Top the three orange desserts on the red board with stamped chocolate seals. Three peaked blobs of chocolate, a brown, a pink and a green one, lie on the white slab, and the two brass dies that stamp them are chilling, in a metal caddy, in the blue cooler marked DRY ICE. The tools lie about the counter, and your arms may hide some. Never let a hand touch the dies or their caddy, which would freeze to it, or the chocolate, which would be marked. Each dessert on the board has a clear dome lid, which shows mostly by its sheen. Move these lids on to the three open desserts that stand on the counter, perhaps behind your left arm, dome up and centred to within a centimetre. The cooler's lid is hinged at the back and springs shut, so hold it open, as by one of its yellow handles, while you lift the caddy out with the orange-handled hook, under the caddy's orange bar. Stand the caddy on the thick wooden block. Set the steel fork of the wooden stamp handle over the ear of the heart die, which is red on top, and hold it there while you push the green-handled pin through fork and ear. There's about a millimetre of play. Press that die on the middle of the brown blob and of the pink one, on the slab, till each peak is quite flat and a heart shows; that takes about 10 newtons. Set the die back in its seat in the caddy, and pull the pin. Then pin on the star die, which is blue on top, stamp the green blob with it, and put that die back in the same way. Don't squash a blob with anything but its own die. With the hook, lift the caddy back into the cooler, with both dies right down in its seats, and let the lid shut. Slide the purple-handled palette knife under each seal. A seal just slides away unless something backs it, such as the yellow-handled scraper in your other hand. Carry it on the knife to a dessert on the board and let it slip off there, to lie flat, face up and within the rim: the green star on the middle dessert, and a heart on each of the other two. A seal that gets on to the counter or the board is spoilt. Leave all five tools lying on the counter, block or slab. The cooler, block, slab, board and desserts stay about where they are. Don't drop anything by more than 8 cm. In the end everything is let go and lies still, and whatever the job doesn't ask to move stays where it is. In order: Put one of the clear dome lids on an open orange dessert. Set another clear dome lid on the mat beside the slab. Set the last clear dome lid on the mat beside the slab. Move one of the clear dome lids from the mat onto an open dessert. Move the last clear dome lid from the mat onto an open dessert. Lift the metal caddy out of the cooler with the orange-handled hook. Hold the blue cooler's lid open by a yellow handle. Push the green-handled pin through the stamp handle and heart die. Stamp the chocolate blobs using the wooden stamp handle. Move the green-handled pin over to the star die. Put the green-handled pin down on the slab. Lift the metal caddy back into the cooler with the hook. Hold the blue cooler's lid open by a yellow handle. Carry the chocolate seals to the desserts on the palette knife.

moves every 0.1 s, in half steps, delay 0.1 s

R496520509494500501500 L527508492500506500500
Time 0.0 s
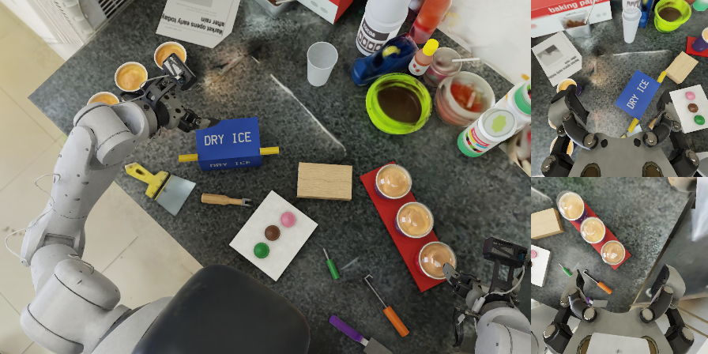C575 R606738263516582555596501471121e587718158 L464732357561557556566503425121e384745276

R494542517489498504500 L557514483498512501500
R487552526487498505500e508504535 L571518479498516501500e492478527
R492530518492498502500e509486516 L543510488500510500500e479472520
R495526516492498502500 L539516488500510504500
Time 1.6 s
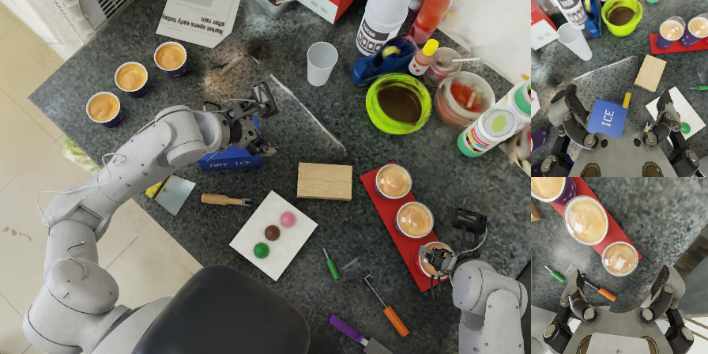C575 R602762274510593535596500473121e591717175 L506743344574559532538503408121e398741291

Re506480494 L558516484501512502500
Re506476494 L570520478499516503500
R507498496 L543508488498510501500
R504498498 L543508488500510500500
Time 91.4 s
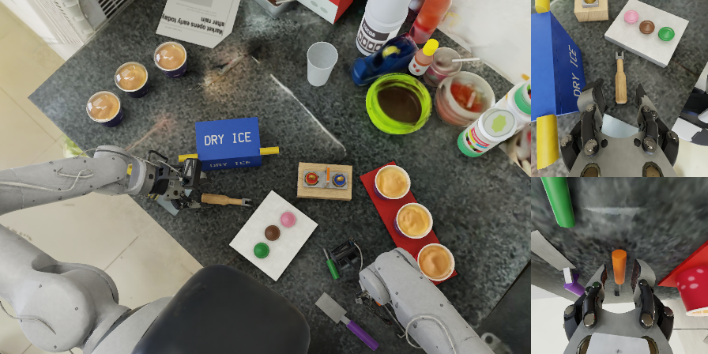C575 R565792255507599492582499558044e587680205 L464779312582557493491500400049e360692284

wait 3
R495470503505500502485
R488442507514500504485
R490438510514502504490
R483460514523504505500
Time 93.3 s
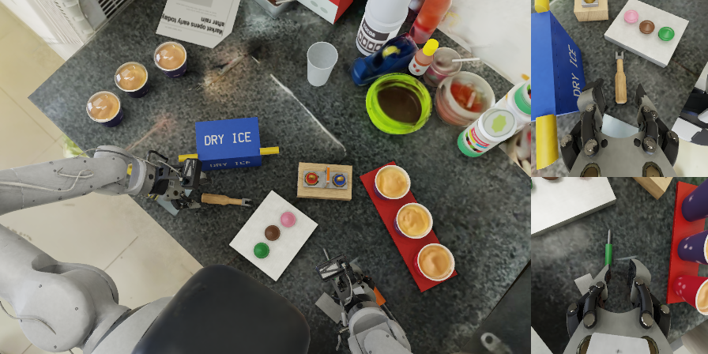C575 R547780265489579561588479542030e594690172 L464779312582557493491500400049e360692284

R488506500509502504500e500520488
R489502504512502505500e499522487
R488504500510502506500
R489502501511502503500
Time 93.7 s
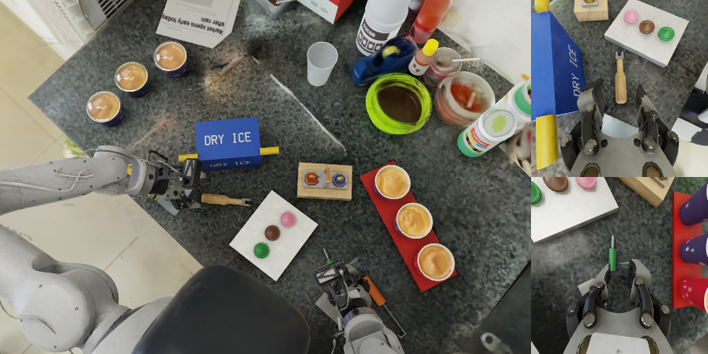C575 R544781265488573567589479540030e593694170 L464779312582557493491500400049e360692284

R488502502511502503500
R487504501509500504500
R491504500505500502500
R499504498
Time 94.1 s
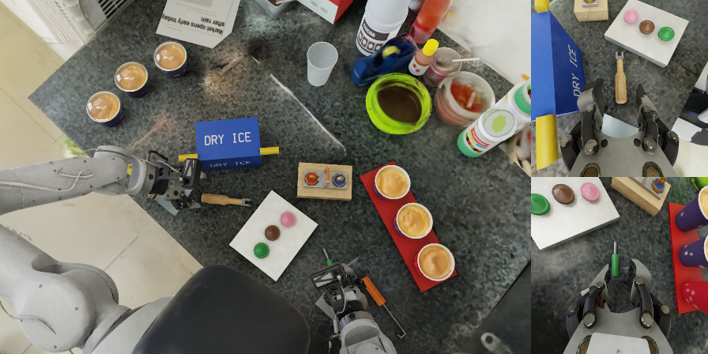C575 R542780266487567573590478537030e593696169 L464779312582557493491500400049e361692285

hold
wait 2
R500518500 L499516498
R497532499 L499528498
R498536496 L497534495
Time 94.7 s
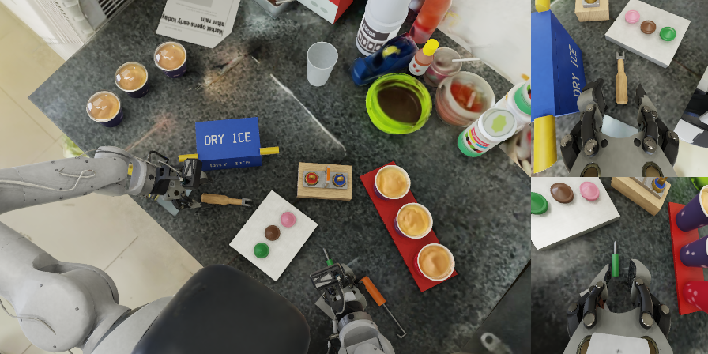C575 R542782266487566574590477537030e594697170 L464781312582556493492500400049e362692286

R498520496 L498520496
R500516500 L498516496
R500516500 L500516500
R500518500 L499518498
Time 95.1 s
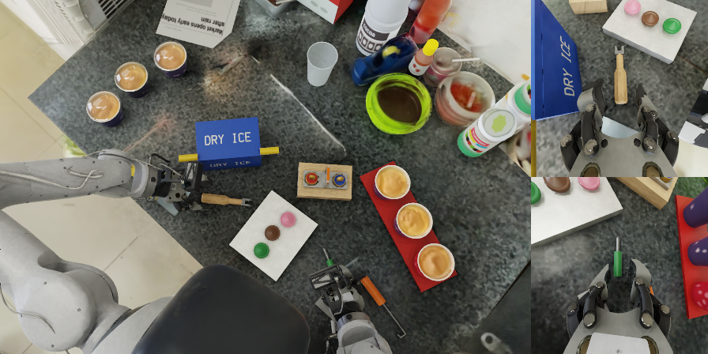C575 R542787266487567573590477537030e594698173 L464785312582557493491500400049e365691291

R500514500 L499514498
R500512500 L499512498
R501512502501502502500 L499512498
R501512502 L497514499
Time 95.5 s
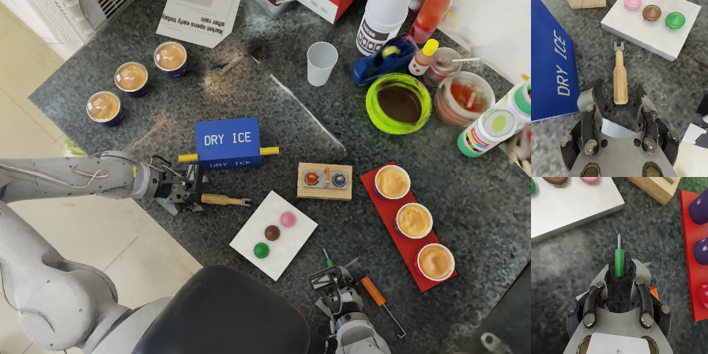C575 R542790266487567573590478537030e594699175 L464788312582557493491500400049e367690294

R500510500 L497512499
R500504500500500500470 L499506498500500500460
R501502502500500500470 L496504497498500501460
R501500502500500500483 L495504496499502503463
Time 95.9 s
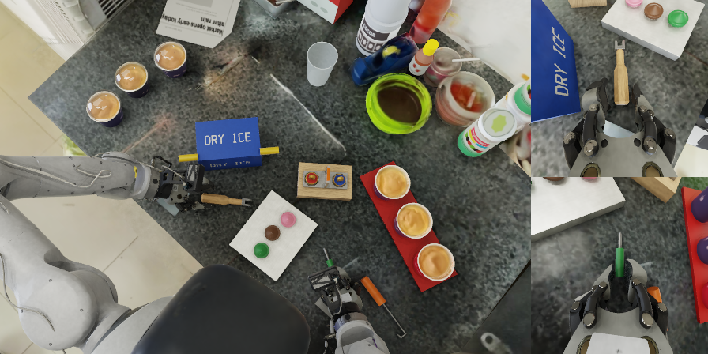C575 R542791266487566574591478536016e594700175 L464789312583556493492500400031e369690295

R501502502499500498486 L496504497499500503476
R500502500499500498486 L496504497501500502476
R500502500498500501486 L497504499501500502476
L496504497
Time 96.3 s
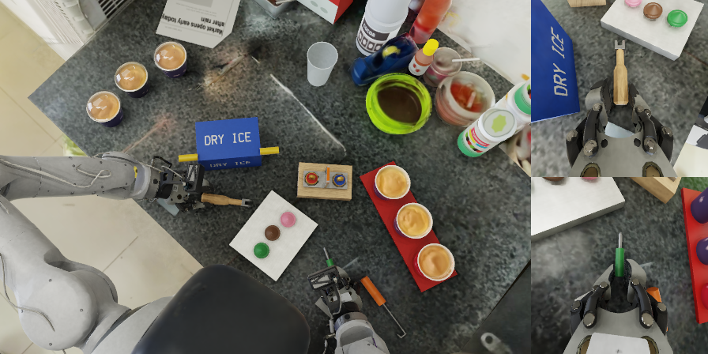C575 R542791266487566574591478536015e594700176 L464789312582556493491500400026e369690295

L496504497
L497504499
L496504497
L496504497
L497504499
L496504497
L496504497
L496504497
L496504497
L496504497
L496504497
L496504497
L497504499
L497504499
R499456507499502503490 L504458500
R494414515499506507490 L512412500
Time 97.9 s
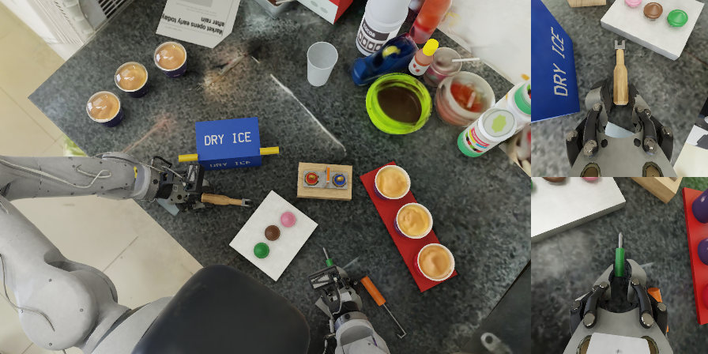C575 R542790266486568572591479536015e594700175 L463788311581558492491500400026e368690294

R485420535504508516490 L539400513503498494490
R482458542503510521490 L555418518503498494490
R481478540502512520490 L555436509
R484486525502506512490 L539458504
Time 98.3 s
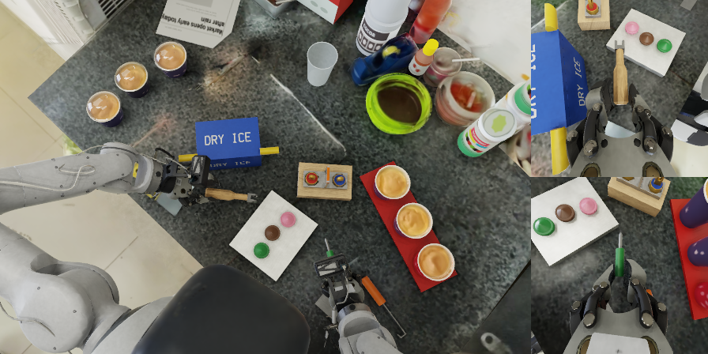C575 R540780271484567573595491529015e594697173 L470774312581558493492499400026e361692286

R482492526501504513490 L544466505
R482496533499510519490 L557466508
R478494539500510521490 L570456507
R483496523501506513490 L548470504
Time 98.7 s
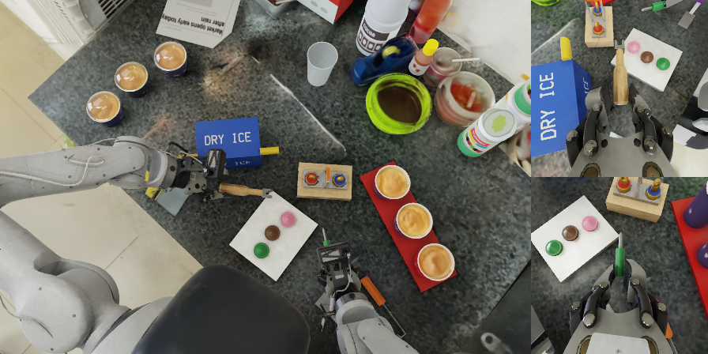C575 R537779277481566573597503522015e594699178 L480767314581558493492499400026e366689291

R484494525502506512490e499520514 L545472503
R479494532499510519490 L556468506e533490532
R477494538500512521490 L568458508e540490535
R482494526502506512490 L546474504
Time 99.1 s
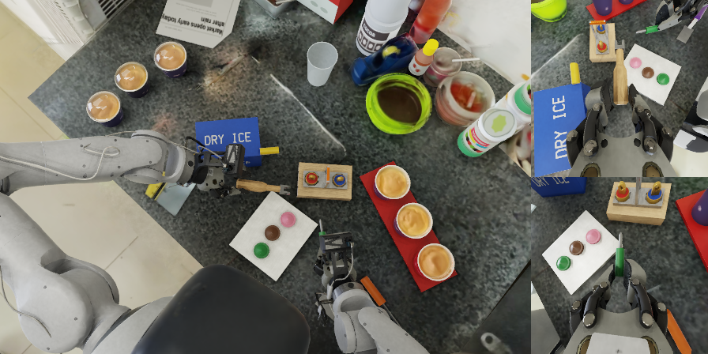C575 R534779282479564574598515515015e594702182 L490761315581558493492499400026e373685298

R484496525501506513490 L545474503
R481496531499510519490 L557470508
R477494538500510521490 L568460508
R482496526501506513490 L547470506
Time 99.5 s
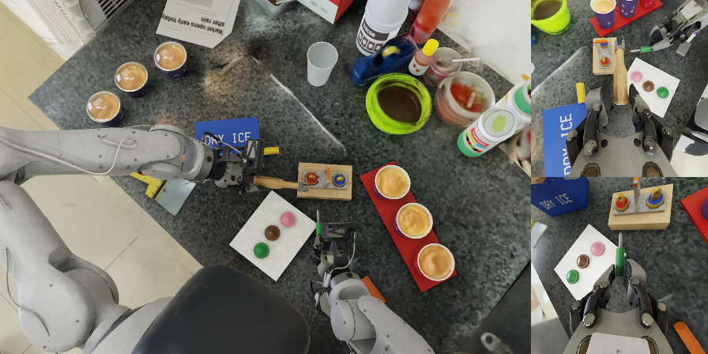C575 R531778288476562574596527508015e593705186 L501756316581558493492499400026e380683304

R485496527501506513490 L546470504
R483496535499510519490 L557466508
R479496541500512521490 L568456508
R481496528501506513490 L547470506e531500515
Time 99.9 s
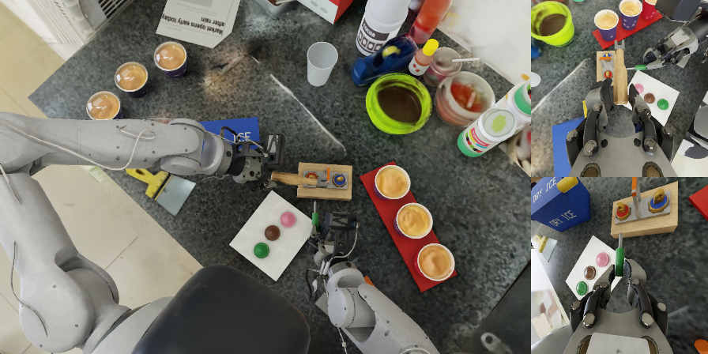C575 R529778294474561575592539500015e592709190 L511750317581558492492499400026e389679309

R487504530501502506490 L547470506e530502513
R493508541501504506490e488526525 L557468508
R493510545501504506490e486530528 L568460508
R491508530 L546472504
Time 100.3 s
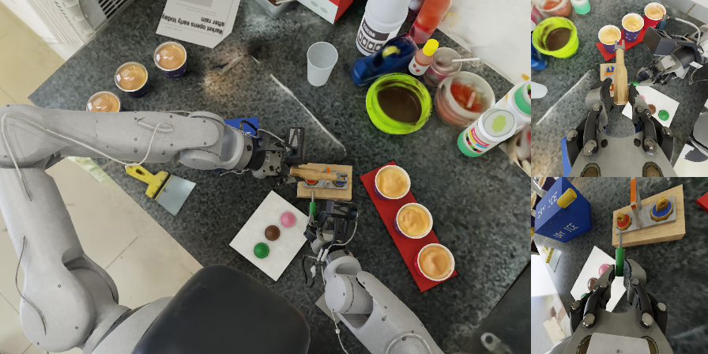C575 R528780301473559576590544497015e590712195 L521745318581558492492499400026e396678312

R492502511 L520484503466474500490
R493498504 L504492503428448505490
R494496501 L500496500417442507490
R494496501 L503494501416442505490e485542501
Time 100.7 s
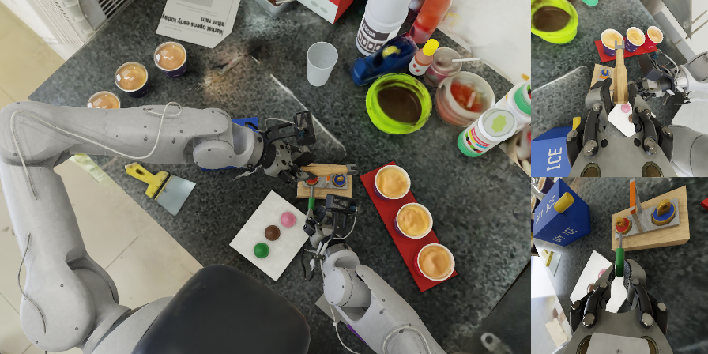C575 R527781303473559576589545496015e589714197 L525743318581558493517465408026e400679313

R496496500 L503494501416442505490e484548500
R496496500 L503494501416440505490
R494496501 L503494501416440505490
R494496501 L502494499416440505490
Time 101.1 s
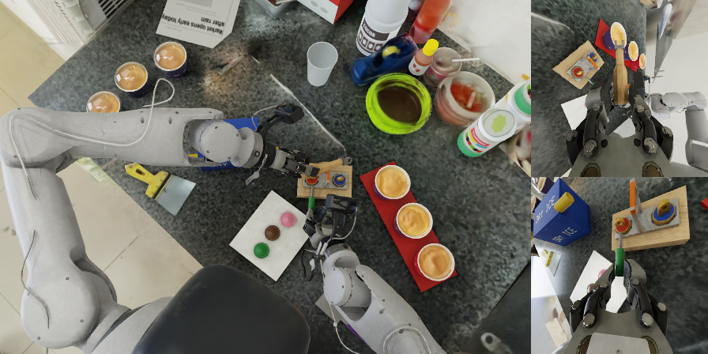C575 R527781303473559576589545496015e589714197 L525743319581558493552423462026e397687313

R496496500 L502494499416440505490
R496494500 L503494501419442506490e491540496
R496494502 L501496502417442507490e491542496
R496496502 L503494501416440505490
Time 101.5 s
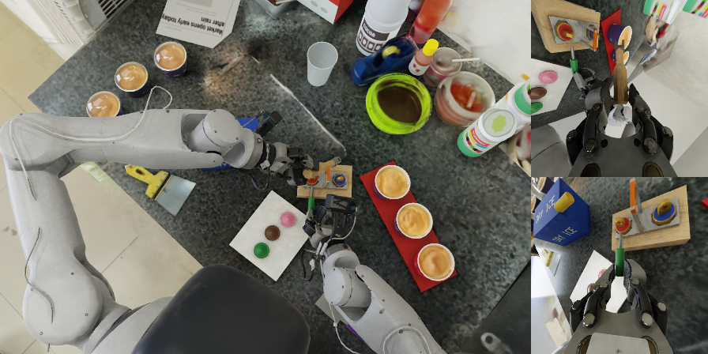C575 R527781303473559576589545496015e589714197 L526742318581558493556426538026e396693313

R496496502 L501496502417440507490
R496496502 L500496500417440507490
R496494502 L500498500417440507490
R496494502 L499498498417442507490
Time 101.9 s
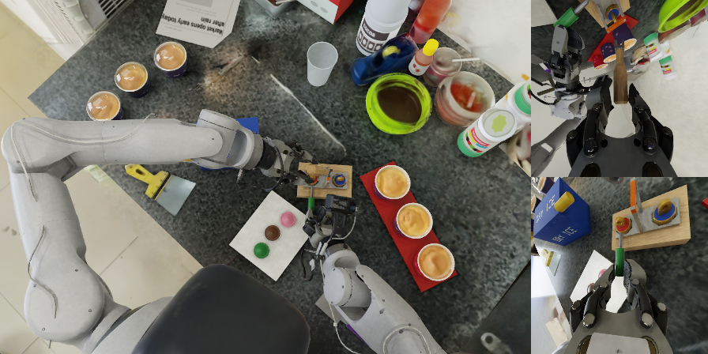C575 R527781303473559576589545496015e589714197 L526742319581558493527473592026e396697312

R496496502 L501498506455466518490e520524503
R496496500 L506496515492494532490e546518513
R496496500 L516486521501502531490
R496496502 L516486521503502530490
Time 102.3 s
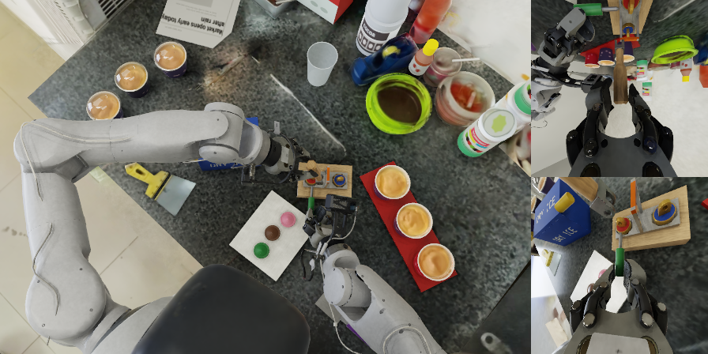C575 R527781303473559576589545496015e589714197 L525744320571570492509502600026e401700314

R496496502 L514496522504500532490
R496496502 L515504519504500532490e580510509
R496496502 L513510511503500519490
R498496501 L509514504
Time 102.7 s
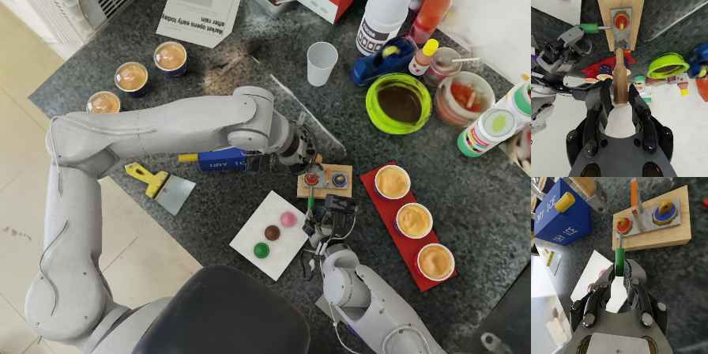C575 R527781303473559576589545496015e589714197 L527745324553585494509501600026e415700316

R498496501 L499520503e509534495
L501516502499500503490e510542492
L504512498
L504506500
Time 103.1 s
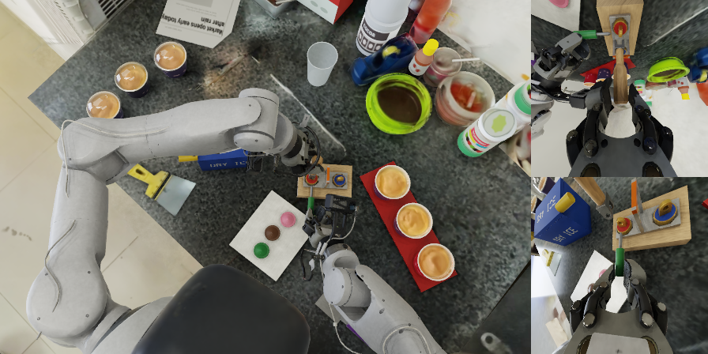C575 R527781303473559576589545496015e589714197 L527749325551586494509501600026e417705315

L501508502
L501508502e506526494
L501510502e508530493
L504504498
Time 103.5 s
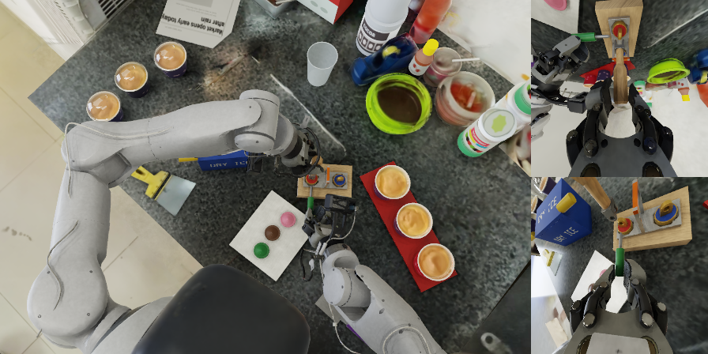C575 R527781303473559576589546497015e589714197 L528751325551586494509501600026e418708315

hold
L501496502
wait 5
R491500509498514501490 L502504504500512500490
R485500515496524502490 L501508506502522499490
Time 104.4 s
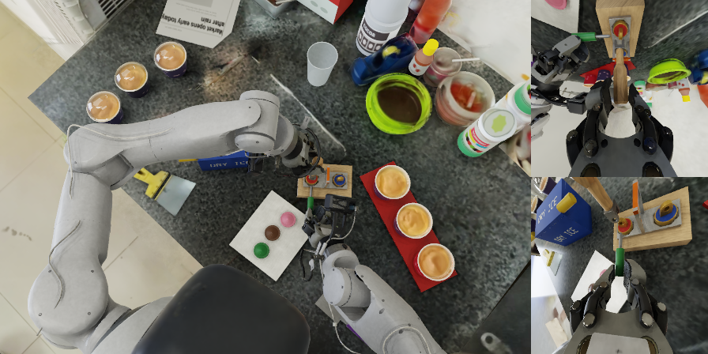C575 R527781304475559577589545494015e589715198 L528751325551586493511502599026e418710314

R474500507497512504490 L501504506502512499490
R482500501
R496502500 Le503510496
L502506499e503516496
